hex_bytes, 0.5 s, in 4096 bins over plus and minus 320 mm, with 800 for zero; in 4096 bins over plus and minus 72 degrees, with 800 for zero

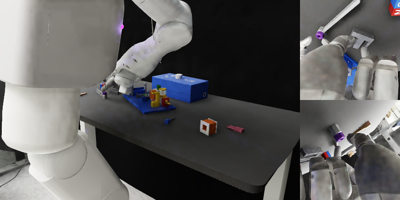R -210 304 1132, -61 76 21, -26 5 -96, 27, tips -42 -81 195, -38 -114 195, -19 -80 97, 0 -82 92, 20 -87 81. L -211 281 1238, 7 100 -4, 83 -4 56, 22, tips -42 85 194, -40 115 195, -17 78 100, 1 80 93, 21 82 84. Camera 347, 0 30 95, 100 0 0

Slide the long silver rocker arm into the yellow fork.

7E77FE7BA800800800B14800800800800800800800800800800800800800800800800800800800800800C7A800800800800800800800800800800800800800800800
